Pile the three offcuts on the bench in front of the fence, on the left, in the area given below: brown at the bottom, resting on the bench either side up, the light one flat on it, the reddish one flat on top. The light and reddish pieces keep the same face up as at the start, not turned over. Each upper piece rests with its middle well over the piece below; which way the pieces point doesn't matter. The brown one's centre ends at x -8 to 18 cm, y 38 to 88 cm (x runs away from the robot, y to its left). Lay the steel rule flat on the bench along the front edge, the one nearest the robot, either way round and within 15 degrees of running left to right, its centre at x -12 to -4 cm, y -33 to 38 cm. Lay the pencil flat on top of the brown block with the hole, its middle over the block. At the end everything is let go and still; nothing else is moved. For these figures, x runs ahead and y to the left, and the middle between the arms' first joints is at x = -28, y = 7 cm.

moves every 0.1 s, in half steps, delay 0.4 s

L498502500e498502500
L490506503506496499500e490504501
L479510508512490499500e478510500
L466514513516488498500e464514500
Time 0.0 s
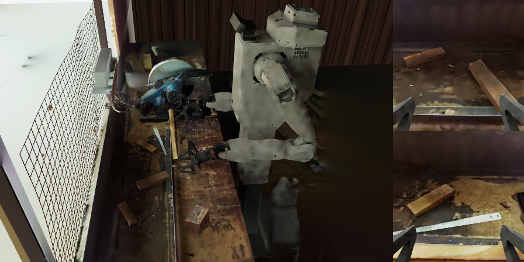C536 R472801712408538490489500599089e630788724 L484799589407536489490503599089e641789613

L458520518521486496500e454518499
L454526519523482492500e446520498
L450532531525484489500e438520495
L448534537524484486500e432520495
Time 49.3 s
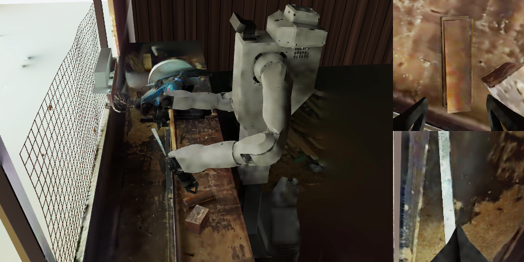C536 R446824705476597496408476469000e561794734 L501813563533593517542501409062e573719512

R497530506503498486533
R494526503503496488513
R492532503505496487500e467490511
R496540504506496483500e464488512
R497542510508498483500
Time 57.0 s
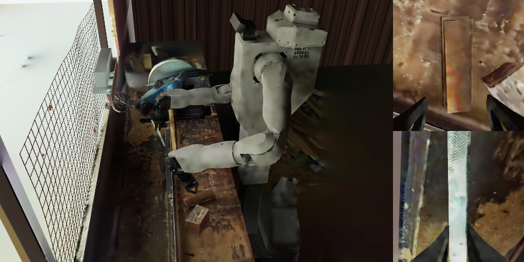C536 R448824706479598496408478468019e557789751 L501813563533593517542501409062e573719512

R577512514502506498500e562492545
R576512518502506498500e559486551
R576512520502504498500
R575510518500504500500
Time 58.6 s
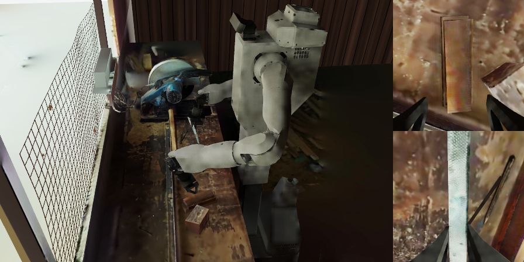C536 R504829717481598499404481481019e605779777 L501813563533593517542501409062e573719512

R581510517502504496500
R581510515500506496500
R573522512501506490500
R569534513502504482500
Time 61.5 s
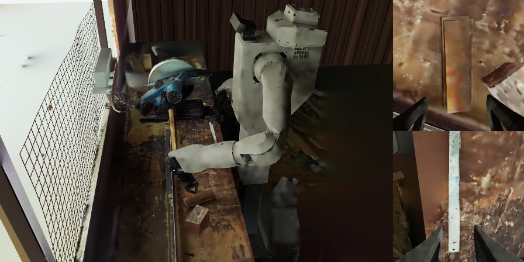C536 R535825722486599502402487488033e628763787 L501813563533593517542501409062e573719512

hold
hold
hold
hold
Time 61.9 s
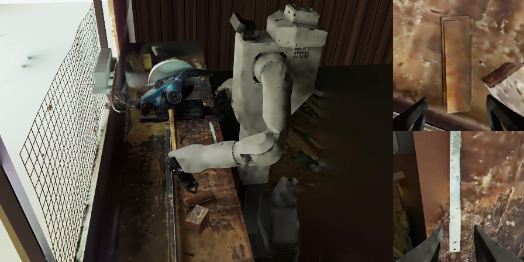C536 R535825722486599502402487489033e628762787 L501813563533593517542501409062e573719512

L497502526498496502500
L495504550498492502500
L494506572498492504500
L493508584498492504500
L493508588498492504500
L493508586498492504500
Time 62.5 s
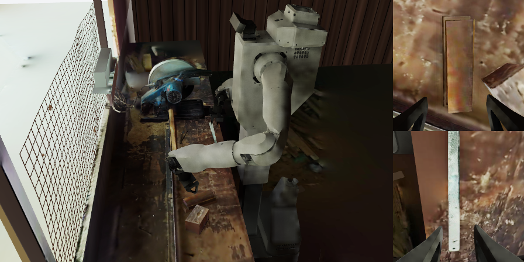C536 R534825722486599502402486489033e628763787 L501813565532593516546500411062e572720512

L491506584496492504495
L493506584496492504495
L493508586498492504495
L493508584498490504500
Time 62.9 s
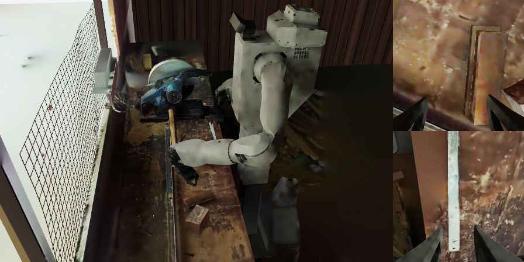C536 R534825722486599502402486489033e628763787 L500814580529595516552499414062e567723515

L493508582498490504500
L493506584498492504500e467540531
L495506586498492504500e466542535
L499510586496492504500
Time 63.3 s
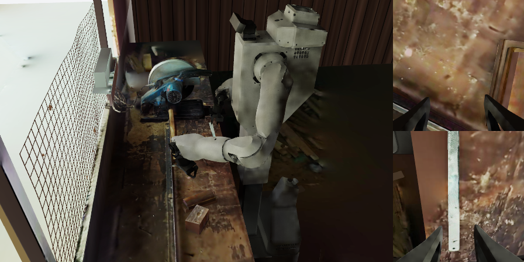C536 R534825722486599502402486489033e628763787 L498816594525596515558497419057e561728519

L501510585496492502494
L497506586498490504494
L495506586498490504500
L495506586498492504500
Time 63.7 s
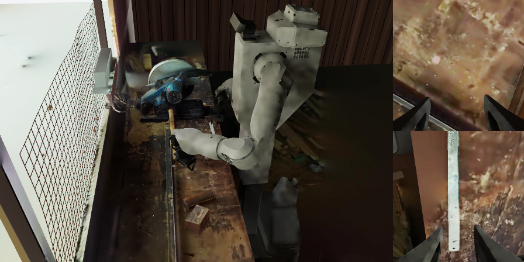C536 R534825722486599502402486489033e628763787 L496817609521597514565497424057e554734524

L495506586498492504500
L495506586496492504500
L497508584496492504500
L495508584498490504500
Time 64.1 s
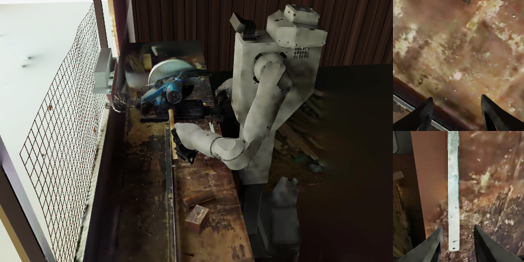C536 R534825722486599502402486489033e628763787 L495818624517598513570497429051e547740532

L495506584498490504494
L495506584496490504494
L497506586496492504495
L497506588498492504500
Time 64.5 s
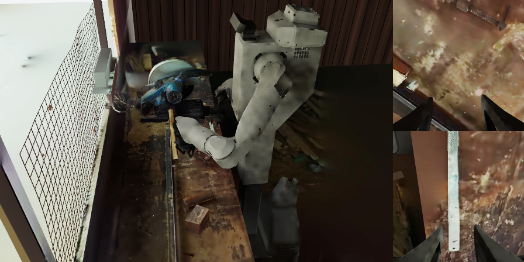C536 R534825722486599502402486489033e628763787 L494819639513599511576497435051e539745541

L497506584498490504500
L497506584498490504500
L497506584496492502500
L497504586496492502500
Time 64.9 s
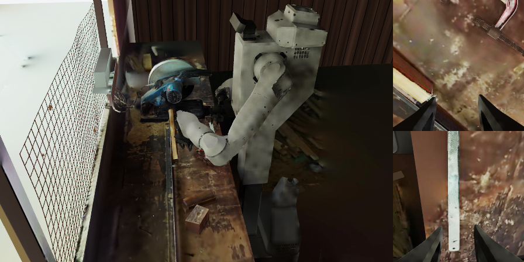C536 R534825722486599502402486489033e628763787 L492820653510599508580497441044e532750552

L495504586498490504495
L495502586497490506495
L495504584495490506500
L499504586496492504500
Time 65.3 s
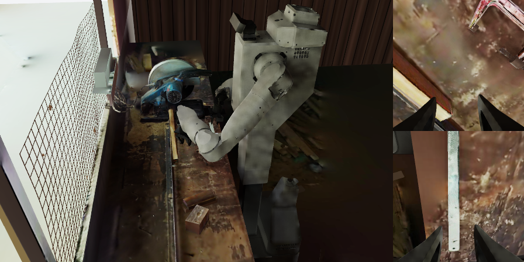C536 R534825722486599502402486489033e628763787 L491822668508600506585496447044e526754564

L497502586498492504500
L495502586498490504500e489522583
L495504584496490504495e493522586
L503506587498490504495
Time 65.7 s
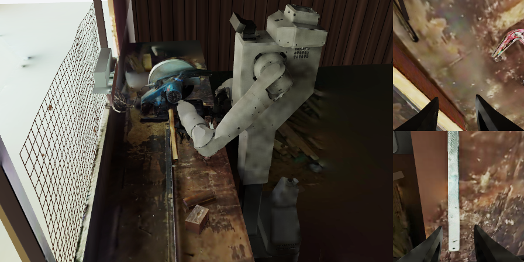C536 R534825722486599502402486489033e628763787 L490823682504600503589498454039e521757578

L505504583498492502500
L503502571498492502500
L498500556498494502500
L502502534
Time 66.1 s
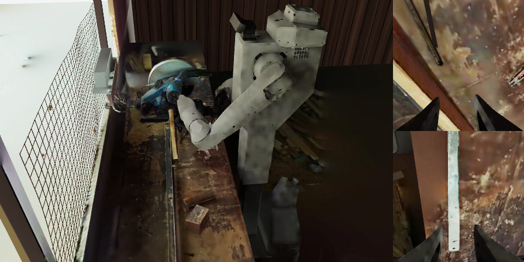C536 R534825722486599502402486489033e628763787 L487824697501600500592499461034e518760593

L503502528500496500500
L501502528e522526535
L501504528500496502500
L513504530
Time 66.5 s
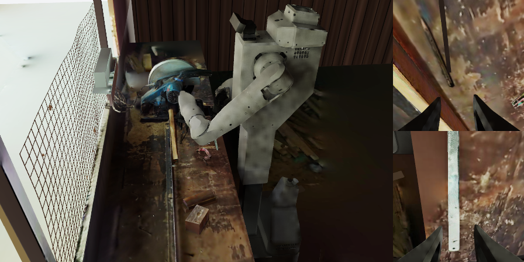C536 R534825722486599502402486489033e628763787 L487824707500600499593500464034e518763604

L509500527500498500500
L501498524
L502502522500498500500
L508504521498498500500
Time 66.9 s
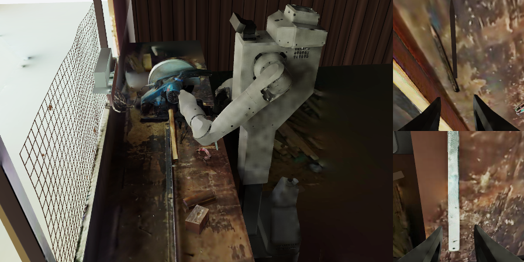C536 R534825722486599502402486489033e628763787 L487825710499600498594500466034e521766609

L504500517
L508500515
L507498509
L504500504
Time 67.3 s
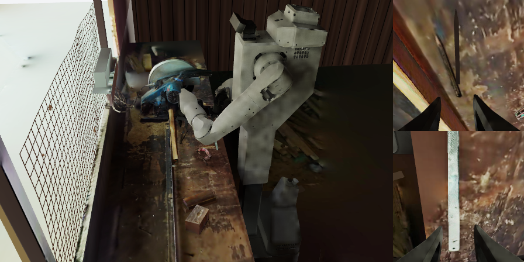C536 R534825722486599502402486489033e628763787 L486825713498600496595501468034e523768612

L502498504
L502498504
L502498504
L502500504
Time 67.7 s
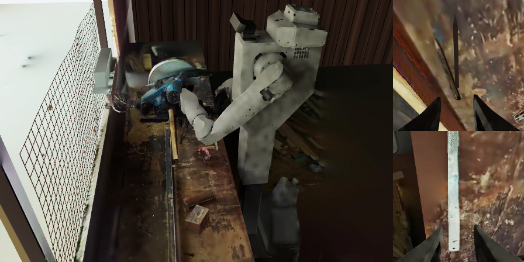C536 R534825722486599502402486489033e628763787 L487825714497600496595501468034e524769614

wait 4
L505518511
L508538519
L514556522
L516558518
L513542509
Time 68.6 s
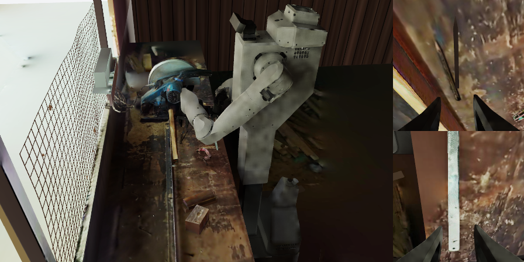C536 R534825722486599502402486489033e628763787 L486825715497600496595501469034e525770616

L506532505
L502532500
L502530502e529522513
L502524500e529520511
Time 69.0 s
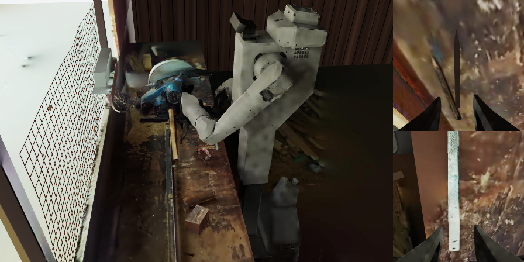C536 R534825722486599502402486489033e628763787 L488836718498600496595501469034e529773620

L510524501
L512520503
L504516502
L502514500
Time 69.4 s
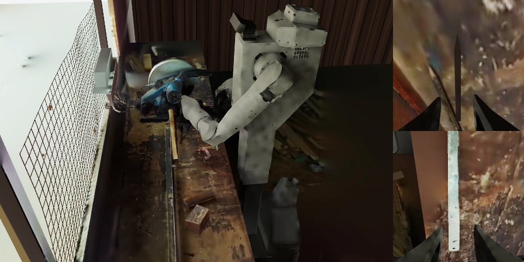C536 R534825722486599502402486489033e628763787 L486840718496600496595503469034e532775621

L504516500e521514508
L504514500e523516511
L506510503
L506508501
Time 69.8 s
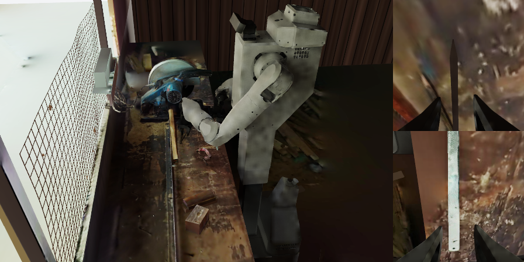C536 R534825722486599502402486489033e628763787 L488843718497600496595502469034e535777623

L504508500
L504508500
L502508500
L504508500
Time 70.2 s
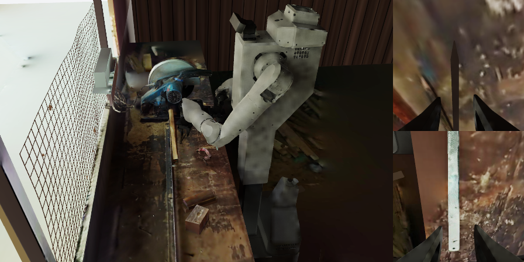C536 R534825722486599502402486489033e628763787 L487844718498600496595501470034e537779624

L504508500
L502508500
L504508500
L504508500
L504508500
L504508500
L504508500
L504508500500500500495
L502508500500500500495
L504508500500500498495
L508508499500500498495
L508508499500500498495
L506508499500500498495
L506508499500500500495
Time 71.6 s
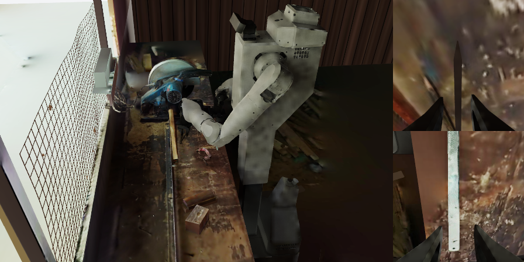C536 R534825722486599502402486489033e628763787 L487844718497600497595502470028e537779624

L506508499500500500495
L504508498500500500495
L502508498500502500495
L502508500500502502495
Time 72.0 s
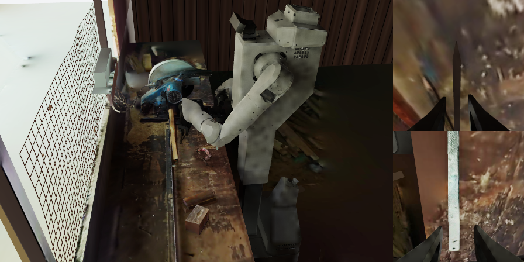C536 R534825722486599502402486489033e628763787 L487844718498600497595501470022e537779624

L500508500500500502495
L500508500500500502495
L498508500500500502495
L498508500502500504495
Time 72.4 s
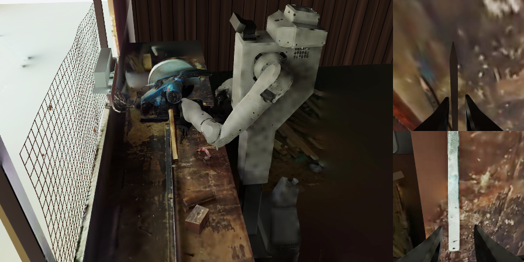C536 R534825722486599502402486489033e628763787 L488844718499600497595500470016e537779624

L498508500502500504495
L498508498500500502495
L500506498500500500495
L500508498500500502495
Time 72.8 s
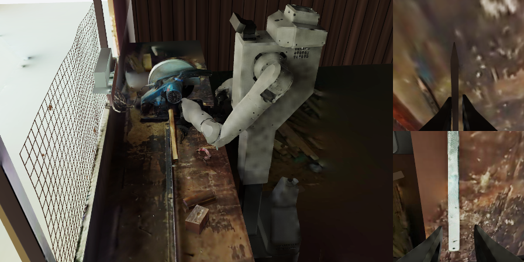C536 R534825722486599502402486489033e628763787 L488844718499600497595500470008e537779624

L500508496500500502495
L500496498500500500508
L500486498
L502476498
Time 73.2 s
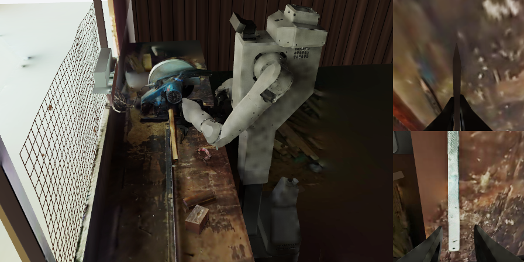C536 R534825722486599502402486489033e628763787 L488844719499600497595501469006e537779624

L500468498
L494476495
L491486493
L495494493
L497496494
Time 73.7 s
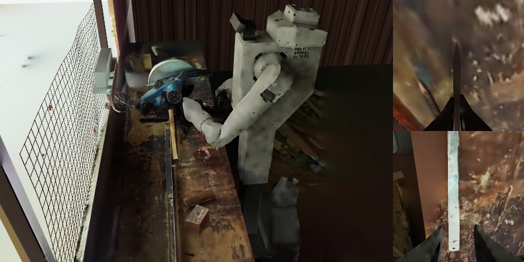C536 R534825722486599502402486489033e628763787 L490842720499600498595500468006e537779624

L499496494
L499496494
L496498496
L496498498
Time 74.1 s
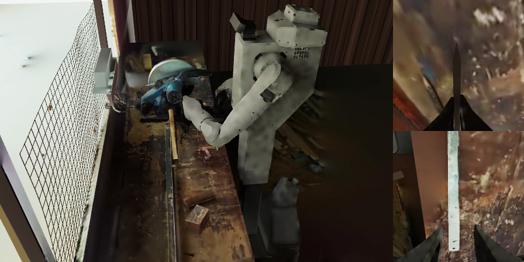C536 R534825722486599502402486489033e628763787 L489840720498600498595501468006e536778623

hold
hold
hold
hold
